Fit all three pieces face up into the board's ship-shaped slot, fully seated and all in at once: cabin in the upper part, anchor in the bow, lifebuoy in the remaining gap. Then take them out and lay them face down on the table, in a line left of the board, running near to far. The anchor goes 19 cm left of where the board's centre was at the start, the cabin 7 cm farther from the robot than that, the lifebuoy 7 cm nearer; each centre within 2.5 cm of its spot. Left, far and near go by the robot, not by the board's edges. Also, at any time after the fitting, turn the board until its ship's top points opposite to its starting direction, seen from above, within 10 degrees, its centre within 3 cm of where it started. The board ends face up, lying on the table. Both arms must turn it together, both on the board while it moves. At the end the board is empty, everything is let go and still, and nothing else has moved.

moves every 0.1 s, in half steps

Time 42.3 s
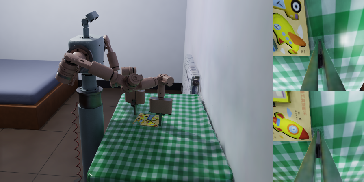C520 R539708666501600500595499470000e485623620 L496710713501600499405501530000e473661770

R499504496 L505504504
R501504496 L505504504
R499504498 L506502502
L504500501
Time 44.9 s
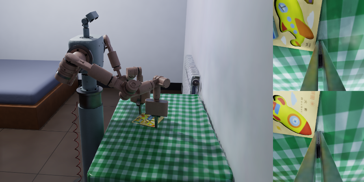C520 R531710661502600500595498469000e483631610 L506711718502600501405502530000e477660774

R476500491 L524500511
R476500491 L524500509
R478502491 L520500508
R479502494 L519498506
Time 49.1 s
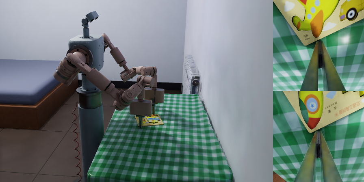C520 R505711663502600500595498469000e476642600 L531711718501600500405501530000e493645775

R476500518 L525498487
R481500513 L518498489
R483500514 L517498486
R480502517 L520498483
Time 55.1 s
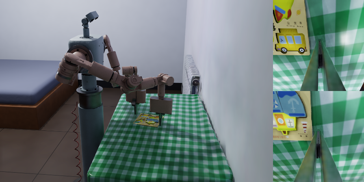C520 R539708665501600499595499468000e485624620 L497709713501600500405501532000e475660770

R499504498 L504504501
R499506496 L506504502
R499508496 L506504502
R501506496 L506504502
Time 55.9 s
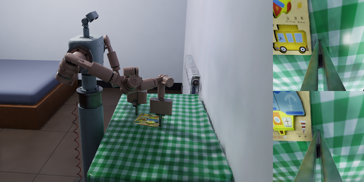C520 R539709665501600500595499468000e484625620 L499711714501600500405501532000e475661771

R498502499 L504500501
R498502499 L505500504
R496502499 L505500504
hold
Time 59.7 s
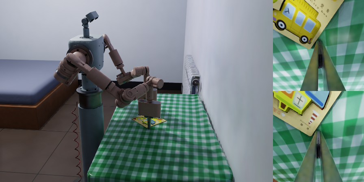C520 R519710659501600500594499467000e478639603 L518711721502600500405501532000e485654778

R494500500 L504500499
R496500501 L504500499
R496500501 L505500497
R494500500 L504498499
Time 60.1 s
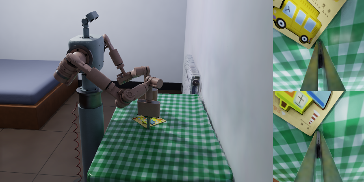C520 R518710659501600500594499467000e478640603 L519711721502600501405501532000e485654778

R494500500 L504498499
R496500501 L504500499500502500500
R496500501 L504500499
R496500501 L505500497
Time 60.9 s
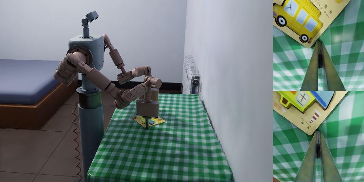C520 R516710659501600500594499467000e477640602 L520711721502600501405501533000e486653777

hold
hold
hold
R487500502 L511500499
R475500505499500498500 L523500499
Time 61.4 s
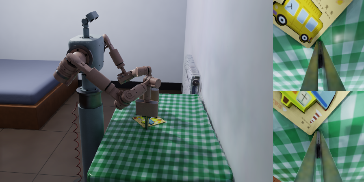C520 R515710659502600500594498466000e477641602 L522711721502600501406501533000e487652777

R471502506 L530498497
R484502504 L520498498
R485500508 L516498496
R479498513 L519500493
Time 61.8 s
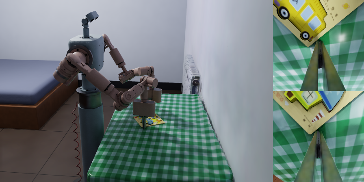C520 R511711660502600499594498466000e475643601 L526711721502600501406501533000e489649776

R475498513 L523498492e518478501
R477500514 L521498492e520478504
R477500514 L521498492
R476500516 L524498489
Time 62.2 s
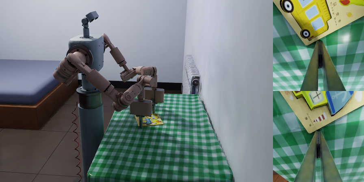C520 R505710663502600499594498466000e474644603 L531711719502600501405501533000e493645775

R476500516 L525498487
R482500511 L517498491
R483500514 L514498488
R480502517 L518498482
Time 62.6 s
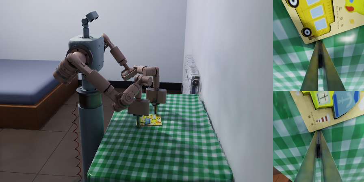C520 R501711666502600499594498466000e473646604 L535711717502600501405501533000e494641773

R479502521 L520498481
R485500516 L515498486e514478494
R485498516 L515498486e514476494
R483500520 L517498484
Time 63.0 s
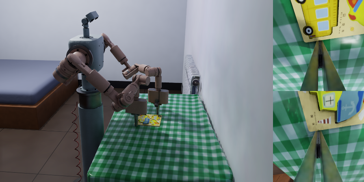C520 R498711669502600499594498466000e472647607 L538711713501600500405501532000e496637770

R482500524 L517498480
R487500517 L513498483
R499496498 L501496502
R509490484 L492494519
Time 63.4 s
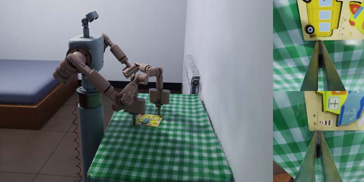C520 R495711671502600499594498467000e472647609 L540710711502600500406502533000e497634767

R508492488 L494496513
R505478491 L499480510
R505460491 L499456510
R506442495501498498540 L499442510500498500540
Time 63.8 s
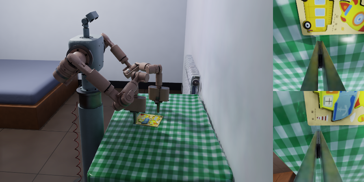C520 R496705669502600499594498467010e474645608 L539704714501600500406501533010e498634770

R504432501501498498540 L498436508500498500540
R503460503500500500540 L499462504500500500540e514480508
R501490502500500500540 L502488501500500500540e510488507
R500498500500500500528 L501498502501500498528
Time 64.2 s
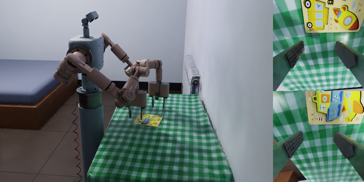C520 R497697669503600499594497467073e476642608 L538697714501600500405501532074e500631771

R500498500500500500509 L500500500501500498509
hold
hold
hold
R500500500500480500500 L502500501500484500500
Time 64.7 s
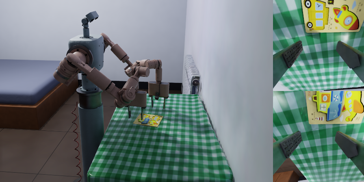C520 R497697669502600499595498470081e477641608 L538697715502600500405502530082e500631771

R500500500500460500500 L500500500500470500500
R502500501500436500500 L500500500498452499500
R502500499498418499500 L498500499498436501500
R503500497496414499500 L498500499498432501500e497502497
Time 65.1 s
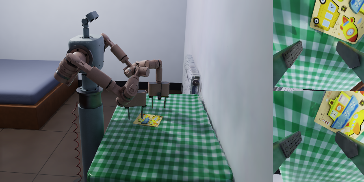C520 R496698670502600500597498523081e479637606 L539697715501600500401501489082e499633770

R501500498498414499500 L499500498500434500500e501498498
R501498498498414499500 L501500498500436500500
R503498497498412499500 L501500498498434499500
R503498497498414499500 L498500499498432499500
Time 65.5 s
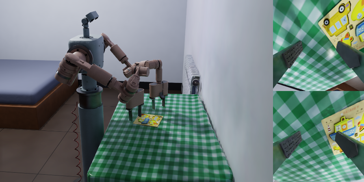C520 R496697669502600500561499579081e483631603 L539697715502600501420502441082e498634769

R502500499498414499500 L498502499499432502500e501498502
R502500499498432499500 L499500498499448502500e510488509
R502500499498452499500 L502498501500466500500
R501500498498478499500 L501500502500482500500
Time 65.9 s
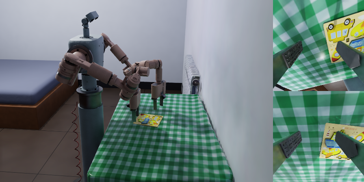C520 R497698669502600500520500598081e484627601 L538697714501600500445501417082e498633769

hold
hold
hold
L494500498498500499500e497508503
L481498492491498503500e488524507
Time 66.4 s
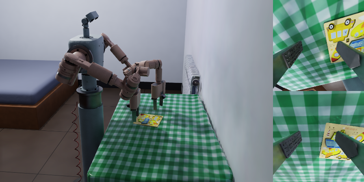C520 R497698669502600499519500598081e485626601 L538697715501600500446501416082e498634769

L467498490481492509500e476544511
L460498494476486511500e464560516
L457498506471480514500e452570519
L458498523471474514500e441576522
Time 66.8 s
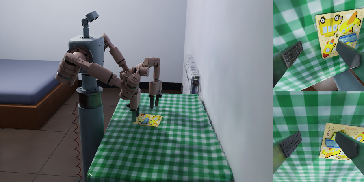C520 R497698669502600499519500598081e485626601 L529696714494598480456479413082e489647772

L459502544473468515500e432578523
L465506560476466511500e428572522
L468510570478466510500e429564520
L470514570484468510500e437552516
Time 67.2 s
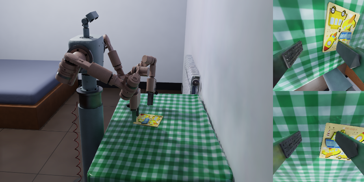C520 R497698669502600499519500598081e485626601 L523696726493592462480461410082e476661776

L475514561491474508500e450536512
L482510540494484505500e466522509
L491506516498492501500e484510504
L497502503
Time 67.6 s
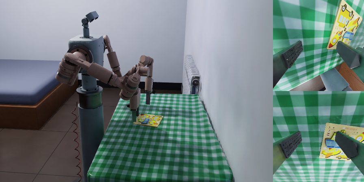C520 R497698669502600499519500598081e485626602 L520698733495591458491457410082e469665778

hold
hold
hold
R512502516e498506514
R535510550503506497500e491522550
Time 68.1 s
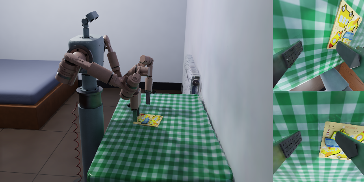C520 R499698671503600499520500598081e484627605 L520698733495591458491457410082e469665778

R550520582505514497500e480540586
R540530587502516501500e470544606
R517534576498514506500e467536601
R498526548498508506500e475522570
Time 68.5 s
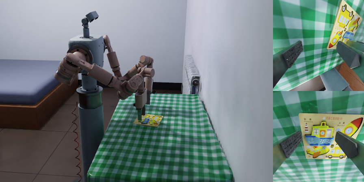C520 R507703686503600499530500595081e479634622 L520698733495591458491457410082e469665778

R496510522e487510528
R496502507
hold
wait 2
R499510502e498504501
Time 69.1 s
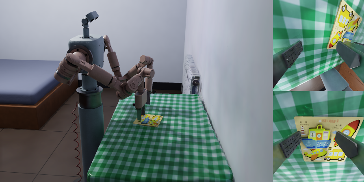C520 R506705688502600499531500595081e478636625 L520698733495591458491457410082e469665778

R499530504500496500500e493512504
R499536504500494500500e491514503
R498520501e495508503
R500504500
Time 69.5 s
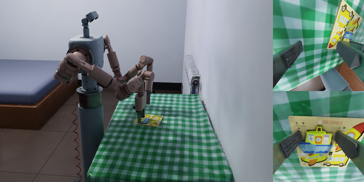C520 R506709688502600500528500596081e477637626 L520698733495591458491457410082e469665778

hold
hold
hold
R500500500500500500477
R500500500500500500477
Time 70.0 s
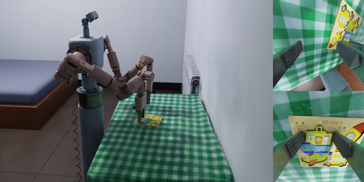C520 R506709688502600499528500596065e477637626 L520698733495591458491457410082e469665778

R500500500500500500491
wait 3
R500498500500500500506
R501496498
R500494500 Le512502531
R499492502 Le513502539
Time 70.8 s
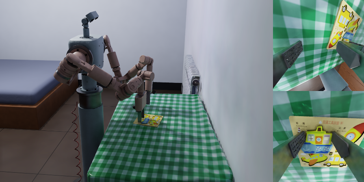C520 R506709688502600499528500596062e477637626 L520698733495591458492458410082e470666780

R500482500 L501502504
R500474500
R500480500
R503488503506506500500 L499498496496500501500e512500543
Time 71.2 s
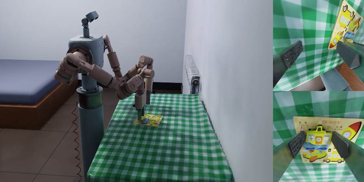C520 R506705688502600500528499596062e478636625 L520698733495590457492457410082e470666783

R504492507514512502500 L500496494491500503500e512502550
R506490508520518502500e502512459 L499496498489502503500
R505488510524522503500e499518449 L498494491486500504500
R508488509527522502500 L497492489484498506500
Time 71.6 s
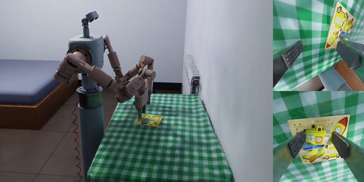C520 R508702691502599515541485590062e477639618 L520697732493586450492450414082e471666788

R508488509529524502500 L497490489481498507500e498504535
R507490511530526503500 L498490487479498508500e499506539
R507490511530526503500 L497490489479498506500
R505488510529522507500 L496488486477498506500
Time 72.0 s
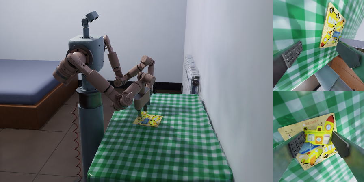C520 R509699694504593536557468576062e472647608 L520695729491578438494437422082e470667792

R505488510529522509500 L496488486477498508500
R507488511530524511500 L496488486477498508500
R505488510530522511500 L496488486477498508500e489506528
R506488508530522511500 L498488487477498508500e489506530
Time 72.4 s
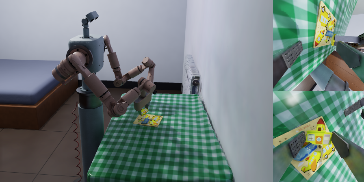C520 R511696697505583555570458557062e465654601 L519693726488566426497425434082e467669794

R505488510529522513500 L497488489477498508500
R505488510529520513500 L498486487477496506500
R505488510531520514500 L498486487477496506500
R505490510530518518500 L498486487477498506500
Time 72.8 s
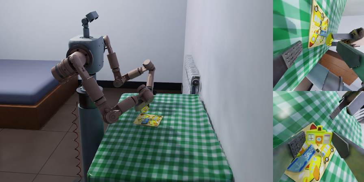C520 R512693700507569572582455536062e457661598 L519691724487553416500416446082e464670796

R505490510530516519500 L497484489477498506500
R507486512532516520500 L498484487477498506500
R507486512532516520500 L498484487475496505500e485508521
R507486512530514519500 L500484487476496503500e485508521
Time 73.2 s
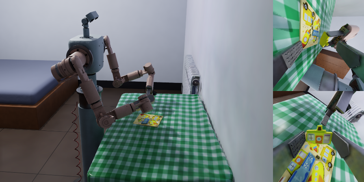C520 R514690702507552585591461516062e450666599 L518688720487538408502408462082e461672796

R505488512530514519500 L498488491478498504500
R502494507517508512500 L499490496486498504500
R502494507517506512500 L499488496489498503500
R503488509521506515500 L500486492485498502500
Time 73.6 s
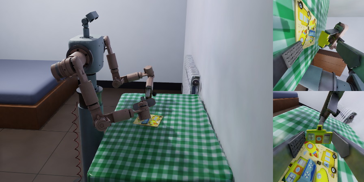C520 R515687704509539592595468504062e445669601 L518687719488528405502404471082e459673797

R504490507519506514500 L500488492484498504500
R502492507519504514500 L500488494485498502500e497502518
R502492507519504514500 L501488496487500502500e498502520
R504492507517504513500 L501490498489500503500
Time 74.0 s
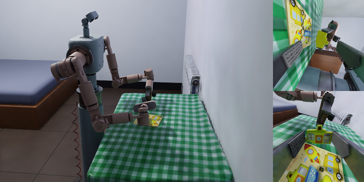C520 R516686706508527596597478498062e443671604 L518686718488519402502402481082e458673797

R502492507514502510500 L503490497489498501500
R503492505512502510500 L503490497489498501500
R503494505512502510500 L501490498491498503500
R501494504512502508500 L501490498491500503500
